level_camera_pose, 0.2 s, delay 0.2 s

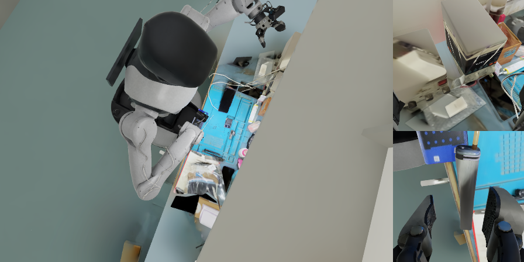R -4 1253 155, 7 99 12, 86 0 -52, 51. L 390 1016 596, 65 26 -72, -74 -1 -67, 121. Camera 1350, 0 99 13, 100 0 0
R499813289507599512586500448051 L598754399565526428426499433121

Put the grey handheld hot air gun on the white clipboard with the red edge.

R497823281501600500585500447050
